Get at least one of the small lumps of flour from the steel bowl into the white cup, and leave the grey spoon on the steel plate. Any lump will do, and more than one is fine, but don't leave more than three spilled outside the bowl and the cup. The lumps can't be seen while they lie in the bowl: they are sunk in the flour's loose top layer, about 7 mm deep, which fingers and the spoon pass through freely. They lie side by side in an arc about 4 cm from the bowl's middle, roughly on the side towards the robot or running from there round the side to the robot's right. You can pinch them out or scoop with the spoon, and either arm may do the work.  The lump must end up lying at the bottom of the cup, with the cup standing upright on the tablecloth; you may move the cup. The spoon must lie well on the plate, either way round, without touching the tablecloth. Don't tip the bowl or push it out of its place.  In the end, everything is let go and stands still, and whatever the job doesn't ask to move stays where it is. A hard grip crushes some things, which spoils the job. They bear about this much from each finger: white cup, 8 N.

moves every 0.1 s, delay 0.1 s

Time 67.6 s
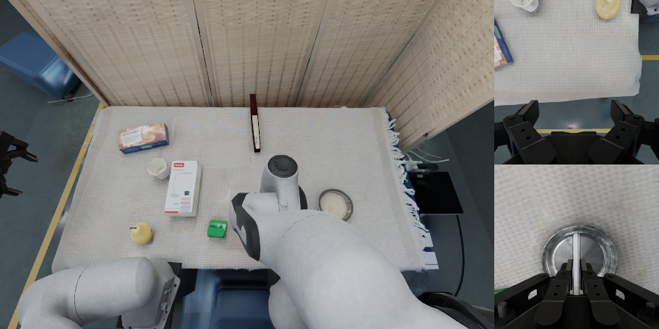C566 R525701294500600491594497466008e537553222 L358640302500600500494500400085e421560201

R509494503503500498492
R508494502502500498492
R505496501
R502497500
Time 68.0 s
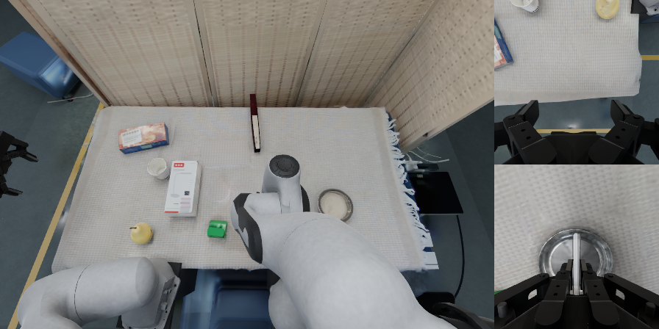C566 R527700295501600493594496466008e537553220 L358640302500600500494500400085e421560201

hold
R498500499
R497501499
R497501499
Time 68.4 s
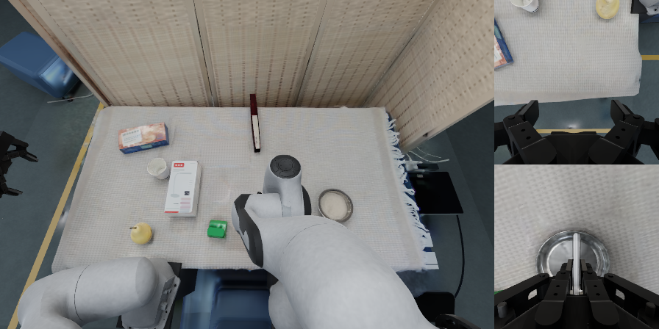C566 R528699295502600494594496467008e537553218 L358640302500600500494500400085e421560201

R497501499
R498501500
R498501500
hold
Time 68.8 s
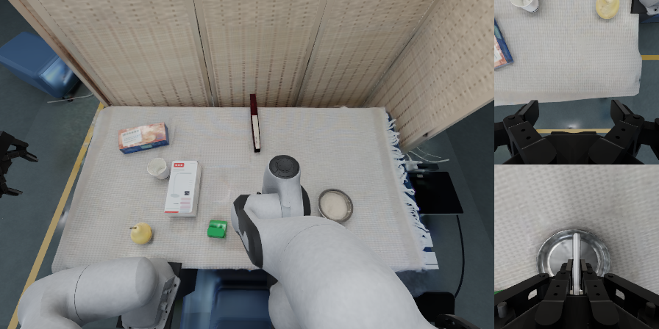C566 R528699295502600494594496466008e537553218 L358640302500600500494500400085e421560201

hold
R499507501503500500492
R499512501505500499492
R499523502508500498492
R499532502510499497492
R499535502511500498492e462506544
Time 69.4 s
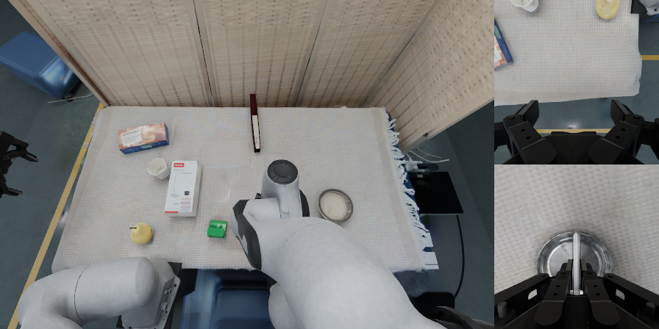C566 R527702295504600498594496466008e536554220 L358640302500600500494500400085e421560201

R500535504511499499492e467507553
R502530506509499500492e480506555
R502526506508499501492e493505556
R500521505506499502492e503503553
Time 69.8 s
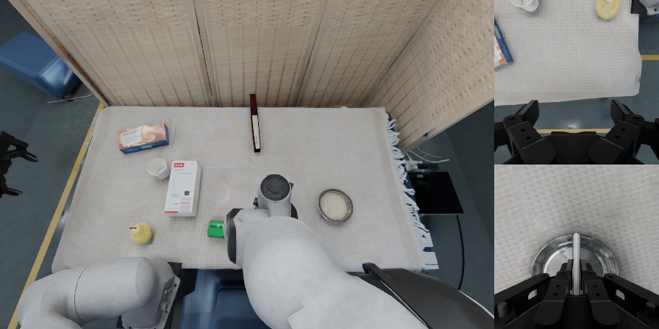C566 R528709295508600505594495465008e527555228 L358640302500600500494500400085e421560201

R496516505505499503492e511502548
R494510506504499504492e516501539
R493506507503499505492
R494502508503499505492
